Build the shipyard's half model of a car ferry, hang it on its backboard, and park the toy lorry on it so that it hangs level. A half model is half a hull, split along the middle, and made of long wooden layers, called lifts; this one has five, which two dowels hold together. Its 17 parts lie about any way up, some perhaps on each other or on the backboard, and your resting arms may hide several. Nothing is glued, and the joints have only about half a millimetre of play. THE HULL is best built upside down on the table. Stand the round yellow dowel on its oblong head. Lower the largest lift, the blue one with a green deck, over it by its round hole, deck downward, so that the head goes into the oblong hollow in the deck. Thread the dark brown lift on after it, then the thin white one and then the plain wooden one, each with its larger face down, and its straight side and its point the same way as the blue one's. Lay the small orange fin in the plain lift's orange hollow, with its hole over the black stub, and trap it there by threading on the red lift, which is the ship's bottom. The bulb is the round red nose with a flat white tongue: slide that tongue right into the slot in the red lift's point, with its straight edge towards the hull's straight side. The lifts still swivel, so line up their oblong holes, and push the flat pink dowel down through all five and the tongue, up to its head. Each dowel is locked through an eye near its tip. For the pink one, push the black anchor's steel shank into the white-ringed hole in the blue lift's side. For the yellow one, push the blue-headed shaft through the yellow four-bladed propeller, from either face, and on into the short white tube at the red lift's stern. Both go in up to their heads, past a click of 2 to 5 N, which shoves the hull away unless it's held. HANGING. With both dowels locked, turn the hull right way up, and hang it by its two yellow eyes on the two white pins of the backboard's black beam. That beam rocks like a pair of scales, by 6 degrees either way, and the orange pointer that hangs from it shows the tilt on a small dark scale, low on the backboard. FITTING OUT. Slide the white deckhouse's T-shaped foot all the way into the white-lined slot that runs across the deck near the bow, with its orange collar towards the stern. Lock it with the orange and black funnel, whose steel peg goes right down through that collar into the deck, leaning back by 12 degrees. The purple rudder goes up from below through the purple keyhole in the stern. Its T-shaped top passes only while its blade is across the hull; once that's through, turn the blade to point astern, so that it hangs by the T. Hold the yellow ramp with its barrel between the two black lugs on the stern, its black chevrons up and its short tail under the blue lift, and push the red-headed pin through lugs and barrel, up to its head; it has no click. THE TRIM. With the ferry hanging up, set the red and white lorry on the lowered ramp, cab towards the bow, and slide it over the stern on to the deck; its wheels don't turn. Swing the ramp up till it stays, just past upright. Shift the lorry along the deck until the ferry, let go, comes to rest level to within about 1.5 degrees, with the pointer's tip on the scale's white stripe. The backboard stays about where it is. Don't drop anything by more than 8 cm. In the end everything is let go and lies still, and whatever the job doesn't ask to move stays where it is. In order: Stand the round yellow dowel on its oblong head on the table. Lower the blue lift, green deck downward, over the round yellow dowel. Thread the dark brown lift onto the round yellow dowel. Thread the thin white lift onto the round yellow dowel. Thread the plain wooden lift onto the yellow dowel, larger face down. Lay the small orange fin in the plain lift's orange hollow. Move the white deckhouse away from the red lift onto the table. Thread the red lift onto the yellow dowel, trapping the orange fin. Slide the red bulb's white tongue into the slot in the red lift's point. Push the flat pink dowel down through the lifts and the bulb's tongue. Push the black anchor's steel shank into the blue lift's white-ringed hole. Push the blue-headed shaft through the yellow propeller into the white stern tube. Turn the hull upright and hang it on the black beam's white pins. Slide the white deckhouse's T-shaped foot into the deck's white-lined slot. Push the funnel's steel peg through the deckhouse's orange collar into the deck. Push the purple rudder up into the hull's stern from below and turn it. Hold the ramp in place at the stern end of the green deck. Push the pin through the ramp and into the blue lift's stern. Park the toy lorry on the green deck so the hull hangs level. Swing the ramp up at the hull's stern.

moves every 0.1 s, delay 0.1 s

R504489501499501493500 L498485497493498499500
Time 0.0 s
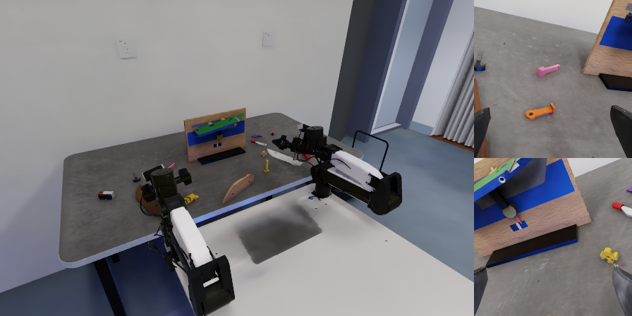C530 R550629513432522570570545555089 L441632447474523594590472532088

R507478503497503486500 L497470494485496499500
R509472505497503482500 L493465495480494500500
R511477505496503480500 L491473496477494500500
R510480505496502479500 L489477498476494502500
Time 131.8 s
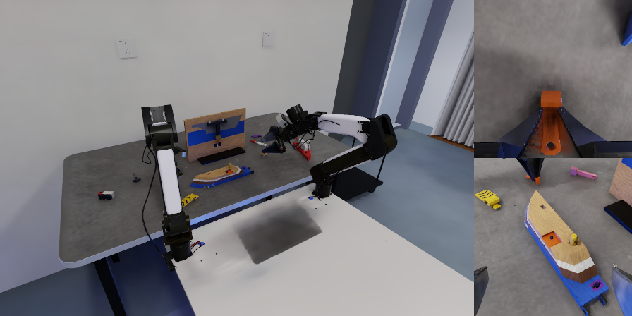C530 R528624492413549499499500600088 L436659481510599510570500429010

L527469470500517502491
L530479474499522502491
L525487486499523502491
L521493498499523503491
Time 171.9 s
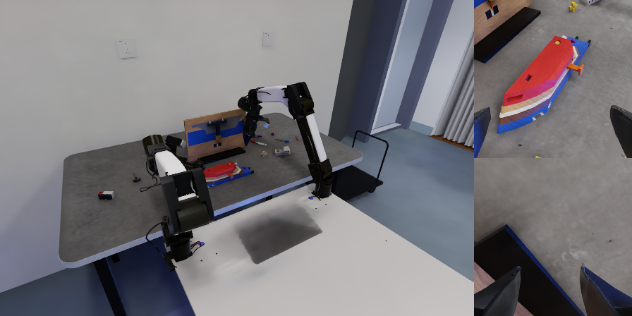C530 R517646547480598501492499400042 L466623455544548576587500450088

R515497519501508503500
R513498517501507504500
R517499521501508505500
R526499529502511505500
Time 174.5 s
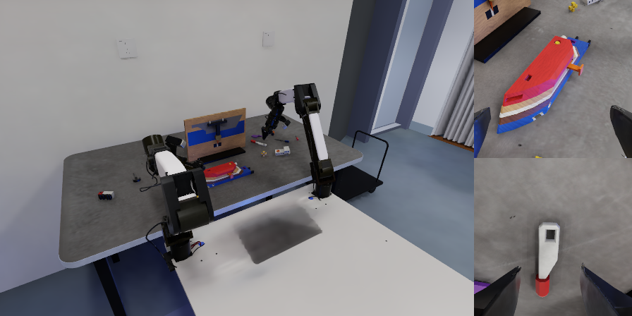C530 R541654577471595514458501409042 L466623455544548576587500450088

hold
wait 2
R497509502500501501500
R495516504
R495515503
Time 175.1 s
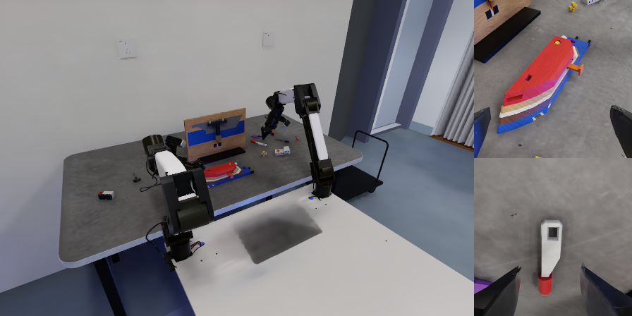C530 R540656578470594515457501410042 L466623455544548576587500450088

R495513502
R495511502
R496511501
R497510500
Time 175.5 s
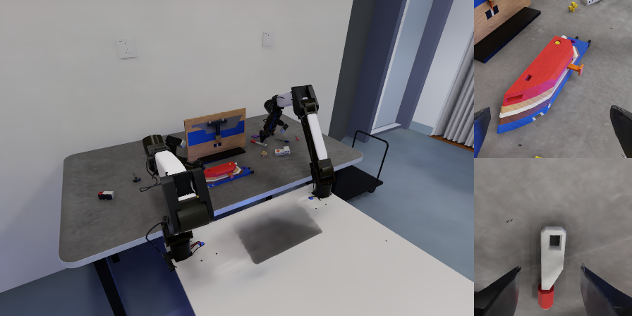C530 R539661578470594515457500410042 L466623455544548576587500450088

R498509501
R499508500
R499508500
R498508500
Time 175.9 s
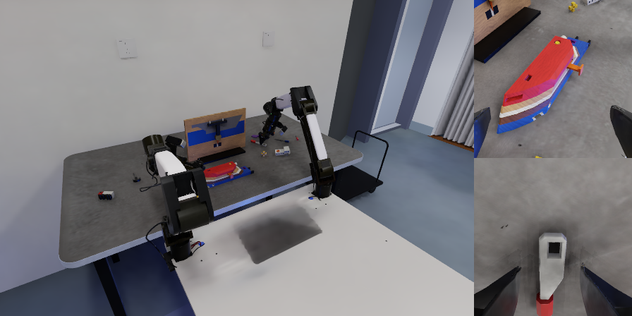C530 R538663579470594515457500410042 L466623455544548576587500450088

R498508500
R499505500
R500502500
R500501499500501500460
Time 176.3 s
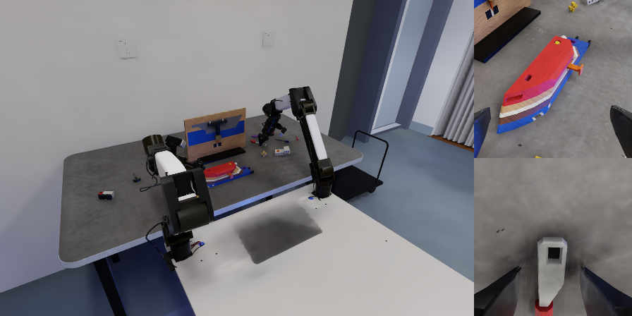C530 R537665579469594515457500410042 L466623455544548576587500450088

R500501499500501500460
R501501500500500500474
R502501500500500499482
R501501499500500499482
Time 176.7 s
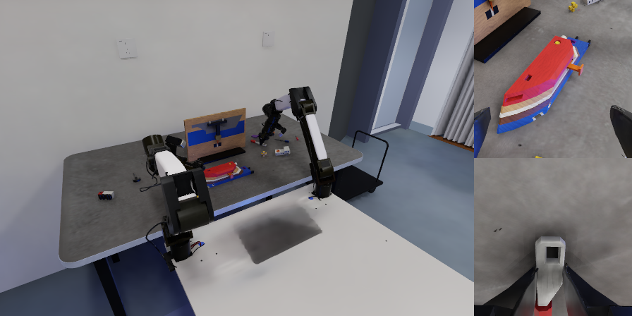C530 R537665579469594515456500410018 L466623455544548576587500450088

R501501500500500499482
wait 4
R501489496 L501492510499507502460
R501478492 L502484519497514503460
R497476479499497500490 L503484522498516503460
R492479469500495502490 L504490518499515503477
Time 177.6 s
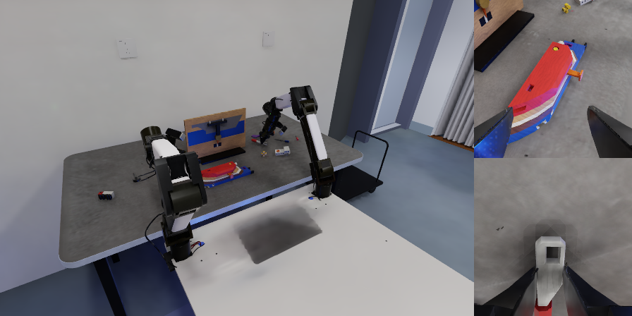C530 R538660576471595515456501410018 L466618461551551569580502440042

R489485464499494501490 L504492516499514502489
R485486466500493502490 L504494518499514501500
R482487467500492502490 L504496520499514501500
R481487469500492502490 L504497520499514501500
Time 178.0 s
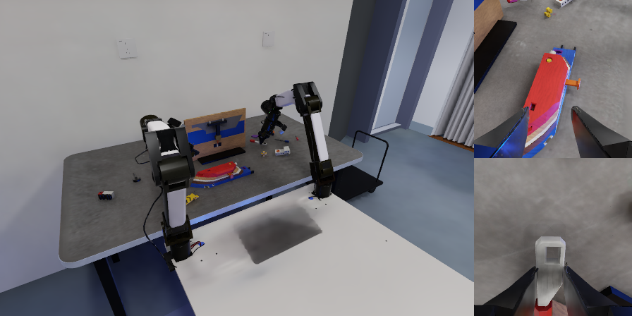C530 R534656562471595511464500407018 L466615469560554559569503428032

R477486471501491501490 L504499521500514500500
R474486473501491501490 L505502522500514499500
R472486473500491501490 L505503522500514499500
R472486474499491501490 L505505522501514498500
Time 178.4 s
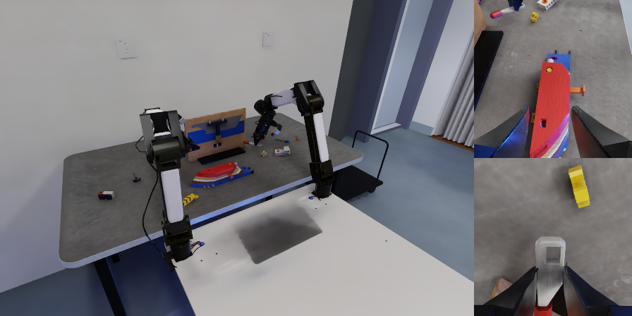C530 R525652552470595509475501403018 L466615479568554548556504417032

R472484474499491501490 L506508522501514498500
R472483475500491501490 L506510522501513498500
R473483474500492501490 L507513523501513497500
R473484473499492501490 L508515523501514496500
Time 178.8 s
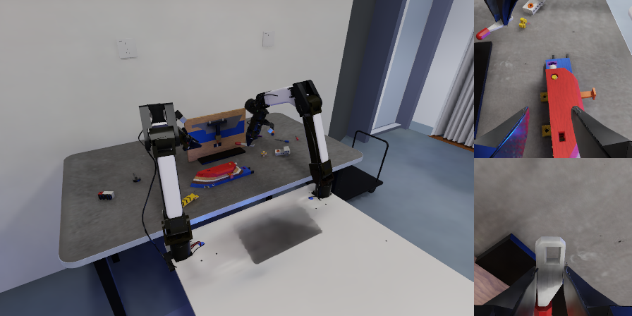C530 R515648542471595505488502401018 L467619489576553538542505409032

R473484473499492501490 L508518522501514496500
R475484472499491501490 L507511511500508497500
R476484471499491500490 L505504501499503497500
R477485471499492500490 L503499498
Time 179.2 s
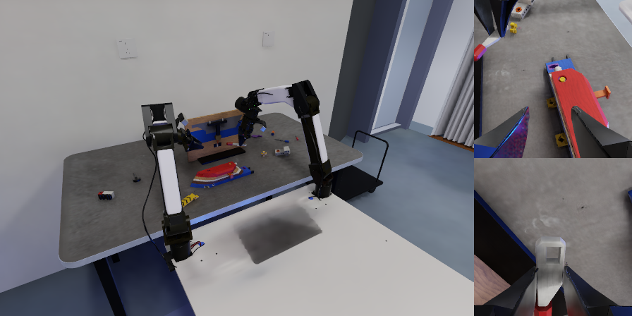C530 R505642532471596502500502400018 L469623495581551530532506405032

R479486469499492500490 L502500498
R480487468499492500490 L502500498
R481486468499491501490 L502500499
R482485467499491501490
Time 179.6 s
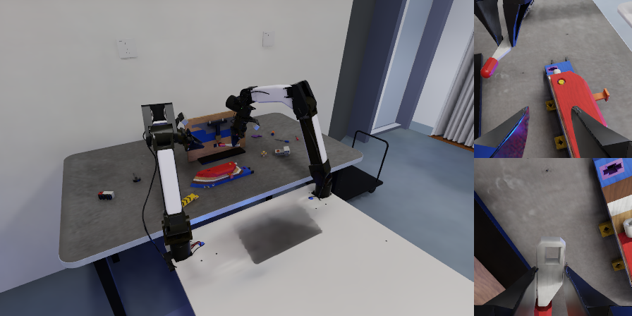C530 R497637521471596500512503401018 L469623495581550530532505405032

R484485466499492500490
R485485468499492500490
R491490479498495500490
R494493483498496500490
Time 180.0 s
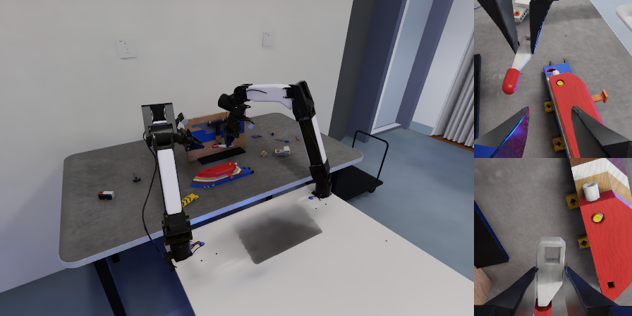C530 R491633510472596497523504403018 L469623495582549529531504405032

R495493482499496500490
R494492481499496501490
R495492484499497501490
R496492488
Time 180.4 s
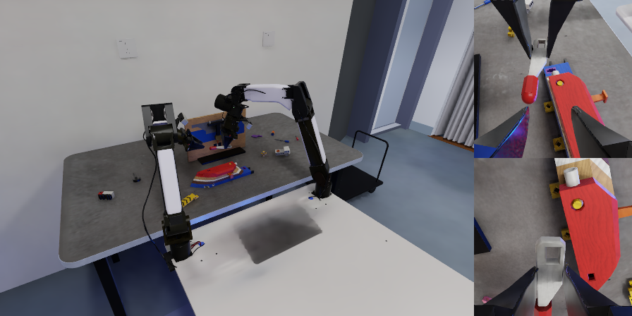C530 R490632505473596496527503404018 L469623495582549529531504405032

R497492489499498501490
R497493490
R497493491498498502490
R497494490498498501490
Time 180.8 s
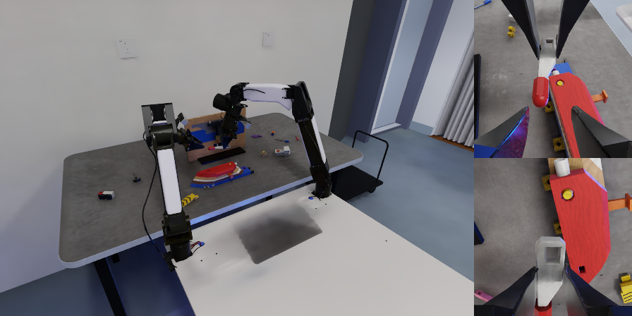C530 R489630502473596496529504404018 L469623495582549529531504405032

R497494490
R498495492
R499497496
R499498497
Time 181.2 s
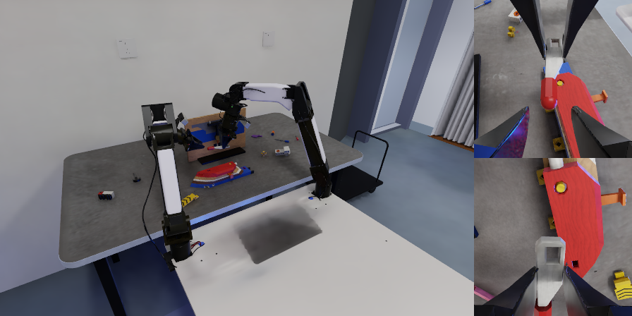C530 R488629501473596495531504405018 L469623495582549529531504405032

R499498497
R499498497
R499498497
R499498497
R499498498
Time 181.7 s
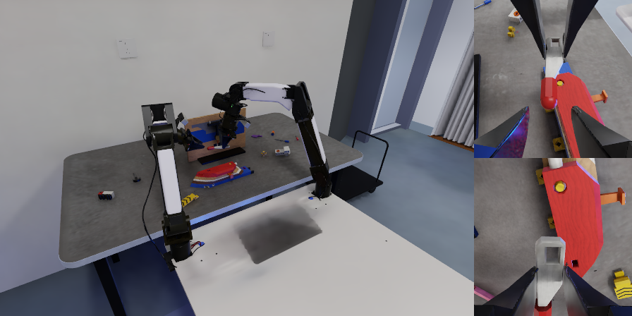C530 R488629500473596495530503405019 L469623495582549529531504405032

R499499498
hold
hold
hold
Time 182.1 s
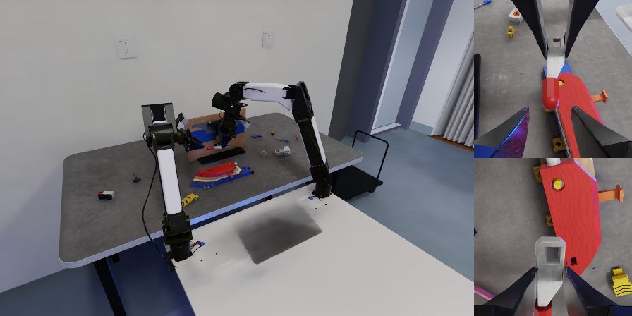C530 R488629500473596494530502405019 L469623495582549529531504405032

L508505503501502500500
L514508505
L512508505501502499500
L508506505
L508506505
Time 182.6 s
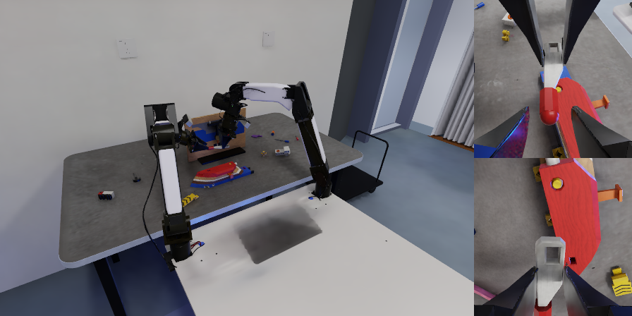C530 R488629500473596494530502405019 L474626496583548527528505404032

L507505504
L507504504
L505504503
L504503503
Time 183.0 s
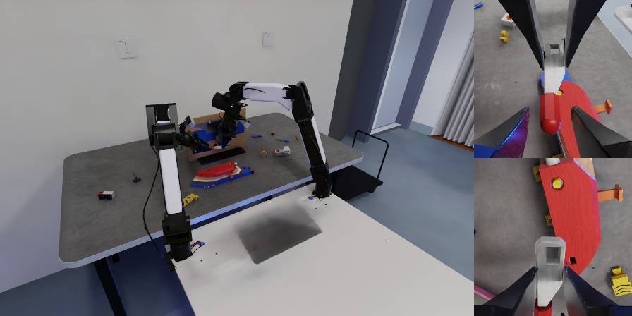C530 R488629500473596494530502405019 L477628497584548527528504404032

L504504503
L505504503
L505504502
L502503502
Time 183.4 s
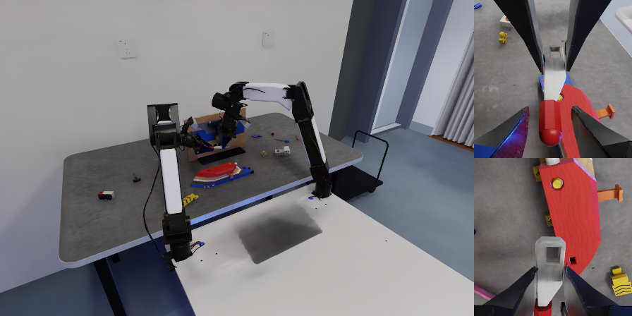C530 R488629500473596494530502405019 L479629498584548527528504404032

L499502501
L498502501500500501468
L498502501500500501468
L498501501500500501483
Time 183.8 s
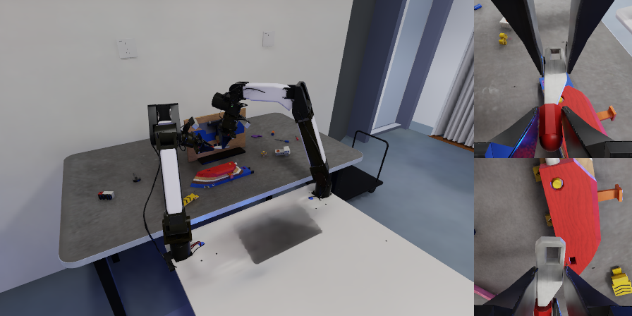C530 R488629500473596494530502405019 L479629499584547527528504404015

L498501500500500501486
L498501500500500501486
L499501500500500501486
hold
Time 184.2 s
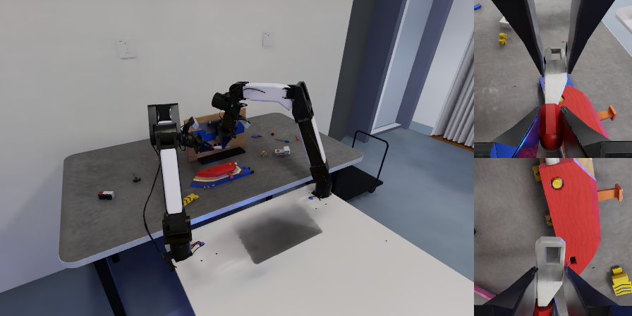C530 R488629500473596494530502405019 L479629499584548527528505404015

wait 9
R501500500500499500514
R501500500500499500513
R501500500500500500510
L502496500500500497490
L502496500500500497490
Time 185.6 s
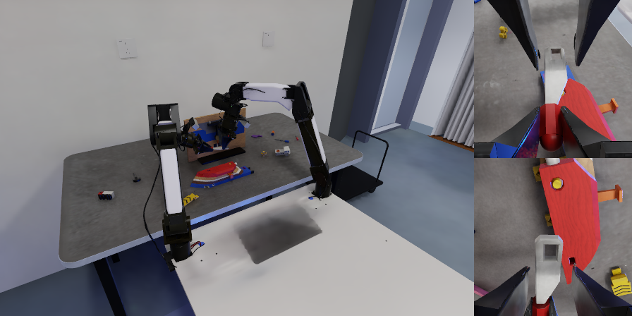C530 R488629500473596494531502405030 L478630499582550527528506404015

L502496500500500497490
L501498500
hold
hold
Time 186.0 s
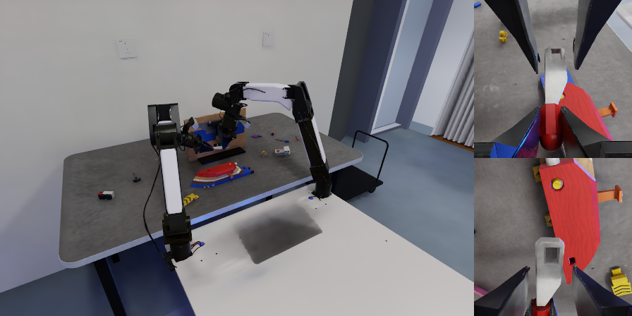C530 R488629500473596494531503405030 L479629499583548527528505404015

hold
hold
R502492501 L487504494499498500490
R504485501 L474508489499495501490
R506481501 L465509486499494502490
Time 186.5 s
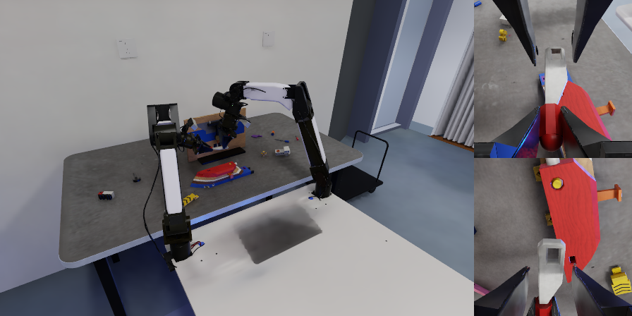C530 R488626500472596494530503405030 L474631497583548529531503405015

R505488500 L478505491501497502490
R508488502500497500540 L481507489500498502490
R512485505501495500540 L477510485500497502490
R515481507501494501531 L468513481499495502490
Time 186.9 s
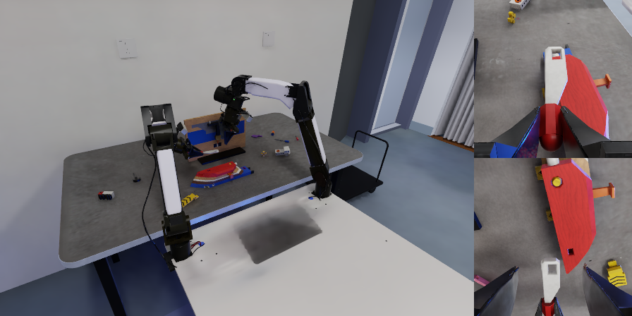C530 R491620501472596494532503405065 L465634492581549533537503407015

R510488503501495500511 L480508487500498502490
R514493505501492501500 L483510486500498502490
R521494508501488502500 L481515482500497502490
R526492513502486504500 L473519478499495502490
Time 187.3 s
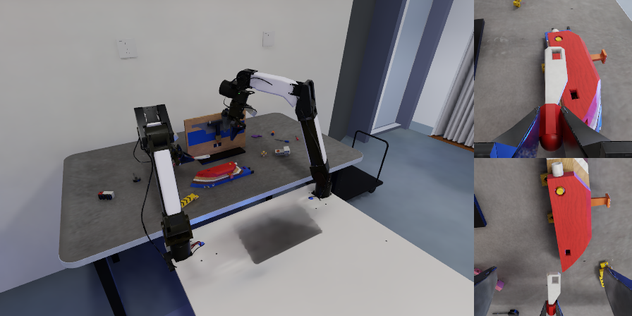C530 R497616504470595492539505408075 L456638486579549537542502409015

R516495507502489503500 L483512486500498502490
R514498505503488503500 L486513484500498502490
R518499505503487503500 L485517478500497502490
R522497510504486505500 L478520474500496502490
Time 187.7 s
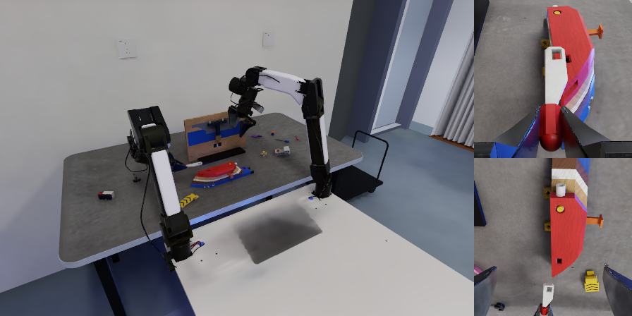C530 R505615507468594490551508415075 L449644479576550541547501412015

R513498506503490504500 L486513484
R517500505504487505500 L493517487500499502490
R525501506506482507500 L496524485499498501490
R532500508508480508500 L496518489
